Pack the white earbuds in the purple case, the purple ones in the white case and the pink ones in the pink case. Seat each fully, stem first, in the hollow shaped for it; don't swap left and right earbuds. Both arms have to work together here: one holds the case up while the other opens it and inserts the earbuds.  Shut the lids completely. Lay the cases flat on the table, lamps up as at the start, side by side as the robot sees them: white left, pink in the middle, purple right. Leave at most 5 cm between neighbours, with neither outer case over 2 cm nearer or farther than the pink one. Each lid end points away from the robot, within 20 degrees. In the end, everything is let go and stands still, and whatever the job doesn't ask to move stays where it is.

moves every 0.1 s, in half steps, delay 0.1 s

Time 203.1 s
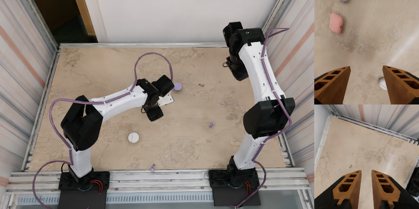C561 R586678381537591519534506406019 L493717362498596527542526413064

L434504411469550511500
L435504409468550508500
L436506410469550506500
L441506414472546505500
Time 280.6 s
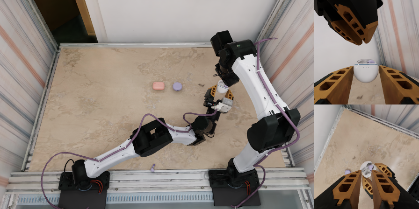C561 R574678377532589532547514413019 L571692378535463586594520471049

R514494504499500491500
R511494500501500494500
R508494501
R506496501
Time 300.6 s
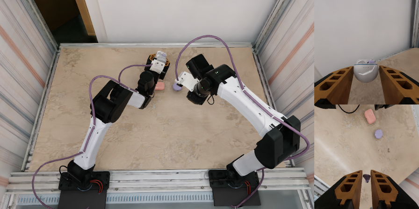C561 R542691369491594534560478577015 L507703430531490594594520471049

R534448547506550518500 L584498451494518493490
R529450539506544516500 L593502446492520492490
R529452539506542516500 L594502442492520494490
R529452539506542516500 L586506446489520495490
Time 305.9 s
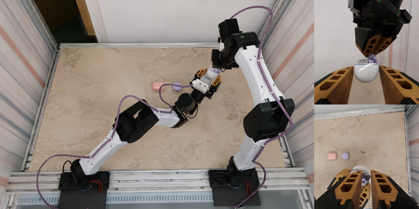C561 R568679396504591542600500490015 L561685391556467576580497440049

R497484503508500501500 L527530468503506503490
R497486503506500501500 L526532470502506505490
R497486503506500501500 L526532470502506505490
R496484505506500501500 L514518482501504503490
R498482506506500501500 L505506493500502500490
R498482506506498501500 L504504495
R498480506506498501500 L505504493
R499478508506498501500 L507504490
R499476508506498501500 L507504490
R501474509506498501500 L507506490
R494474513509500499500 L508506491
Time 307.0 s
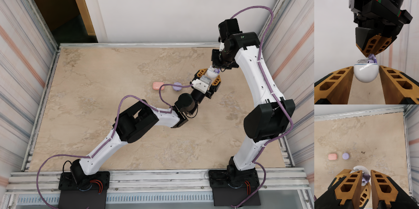C561 R568678395504590542599501490015 L561684391556466576580497440049

R489478515510500498500 L508508491
R484482517510500498500 L508510491
R482482521511502496500 L511508489
R485482524511504496500 L511508489
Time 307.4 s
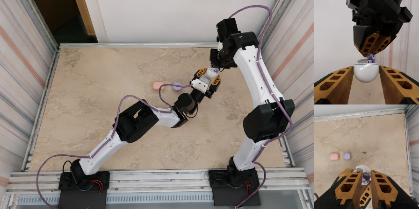C561 R566677395504590543600500490015 L561684392556466576580496440049

R482484527512504497500 L511510489
R485486526510502498500 L514512488
R482490527510502498500 L514514487498504506490
R478490530512502498500 L514514487498504506490
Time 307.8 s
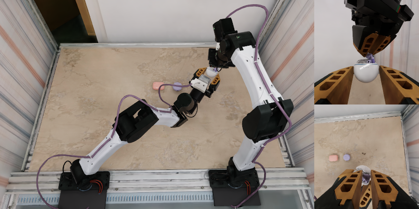C561 R565677396507589545599498488015 L560683392555465576580496440049

R479490528511502500500 L516514487498504506490
R480492526510500502500 L517514486498504506490
R481496524507500503500 L517514486499504506490
R481496524507498503500 L517514486499504506490
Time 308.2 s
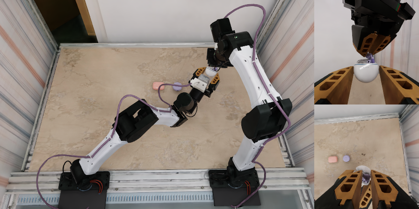C561 R565676396510588546599496487015 L560683393554465576580496441049

R482496523507498503500 L517514486498504506490
R482496523507498503500 L517514486498504506490
R483496523507498503500 L517514486498504506490
R483496523507498503500 L517516486499504506490
R483496523507498503500 L517514486499504506490
R483496523507498503500 L517516486499504506490
R483496523507498503500 L517514486498504506490
R484496522507498503500 L520514484499506506490
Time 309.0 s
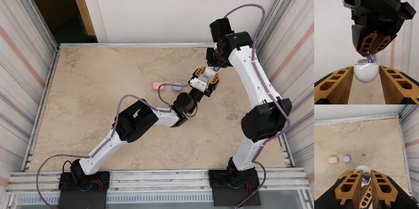C561 R564676397509588547599496487015 L559683393553465577581495442049

R488496517506498502500 L521514481499508506490
R493496512 L525514476499508506490
R496496509 L529514473499510506490
R496496509 L529514473499510506490
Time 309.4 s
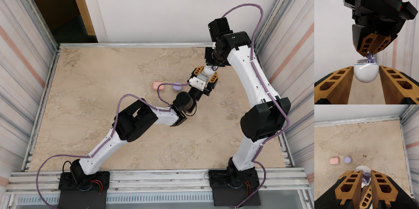C561 R563676398509587548599497488015 L558683394552465578582495443049

R496496509 L529514473499510506490
R497496507 L529514473499510506490
R497496507 L530514471499510506490
R497496507 L529514473499510506490
R499496508 L529514473499510506490
R499496508 L529514473499510506490
R497496507 L529514473499510506490
R497496507 L530514471499510506490
R499496506 L529514473499510506490
R498496506 L526512474499510506490
R499496506 L526512474499510506490
R498496506 L526512474499510506490
R499494508 L528514475499510506490
R501492509 L526512474499510506490
R501490509 L526512474499510506490
R501486509 L526512474499510506490
R502484512 L525512476499510506490
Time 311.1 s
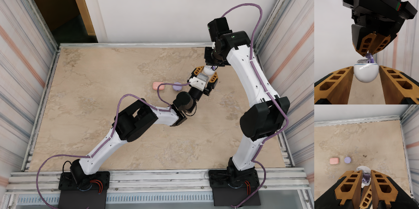C561 R563677399509588547599496488015 L558684394552465578582495443049

R503482512 L525512476499510506490
R502486512505500504500 L524510475500508504490
R502492510506500502500 L520506478501508503490
R508498501502500501500 L501506498
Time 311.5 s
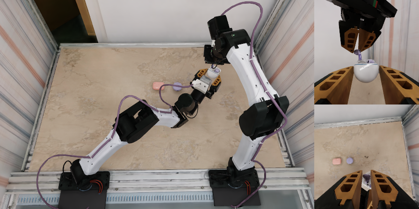C561 R561675400506587549599499489015 L563684389558466574578497438049

R510502498 L481506524499492502490
R511504494499500497500 L470508539497486501490
R513508490499500497500 L467508540497486501490
R514510488 L467508540497486501490
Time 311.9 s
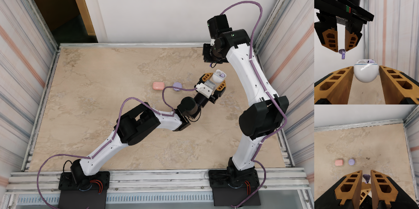C561 R560675402504586551599502490015 L566684385562466571575498434049

R517510486 L467508540497486501490
R517504486 L467508540497484501490
R518502484 L467508540497484501490
R517500481 L468508539497486501490
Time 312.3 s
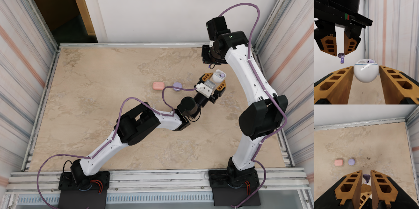C561 R559678402504586550600501490015 L566684385562466571575498434049

R517496481 L471508538498486499490
R519492482 L472508536497486501490
R519490480 L472508534497486501490
R521490481 L472508534497486501490
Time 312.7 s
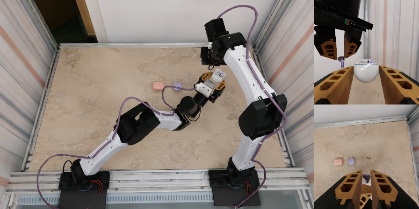C561 R559680402504587550600501491015 L566684386561466571575498434049

R520490478 L472508534498486499490
R520486478 L472508534497486501490
R520484478 L472508534497486501490
R520480478 L472508534497486501490
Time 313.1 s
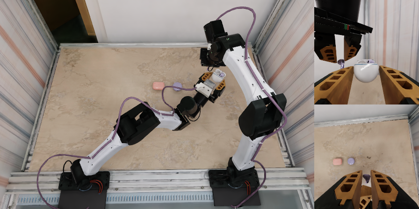C561 R558682402504587549600501491015 L566684386561466571575498434049

R522476479 L472508534497486501490
R522474479 L472508534497486501490
R524474480 L476508531498488499490
R524474480 L482508523498490499490
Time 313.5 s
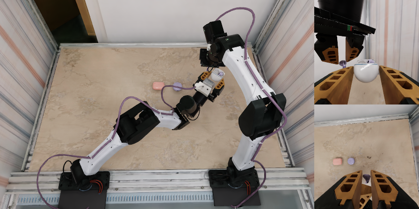C561 R558682402504587549600501491015 L564684388560466572576498435049

R524474480 L489508511497494501490
R524474480 L497506503
R525474478 L497506503
R522478479 L497508501
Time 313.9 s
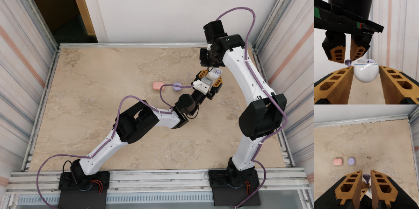C561 R558680401503586550600502491015 L563684390558466574578497437049

R519490482 L497506501
R518502484495502496500 L497506503
R519508486493502495500 L497508503
R516506487495502496500 L497508501
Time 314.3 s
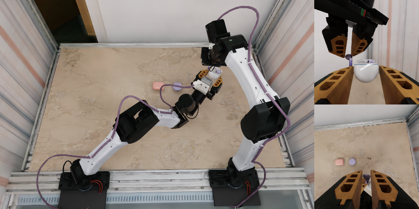C561 R558678401503585552600503491015 L563684390558466574578497437049

R516506487495502496500 L497508501
R516506487495502496500 L497506501
R516506487495502496500 L497506501
R516506487495502496500 L497506503
R516506487495502496500 L497506503
R516506487493500495500 L497506501
R514506488493500495500 L497506501
R511508489493500495500 L497506501
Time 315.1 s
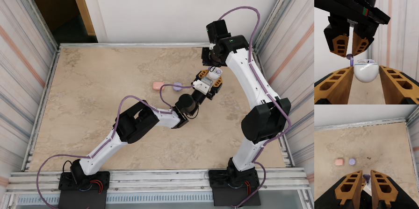C561 R559678400503585552599503490015 L563684390559466574578497437049

R508506491495500496500 L497506503
R508506491495500496500 L497506501
R508506491495500496500 L497506501
R508506491495500496500 L497506501
R509502495 L497506501
R508498497 L497506503
R507494499497500497500 L497506501
R507490503 L497504501
R506484507501500498500 L497504501
R507482509 L497504501
R509486510 L497504501
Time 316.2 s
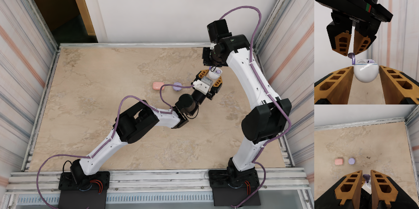C561 R560677399503586551599502490015 L563684390558466574578497438049

R507484514503502499500 L498504499
R511488511 L500504500
R512494507501504498500 L501504498
R515496506501506498500 L501504498
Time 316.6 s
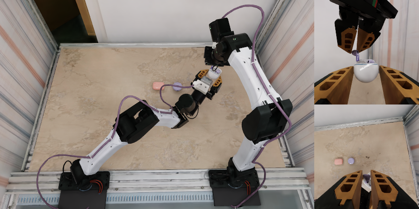C561 R561676399504586551599502488015 L562684390557466575579497438049

R516496503501508498500 L501504498
R517496501502508496500 L501504498
R520496500502508496500 L501504498
R515496500502508496500 L501504498
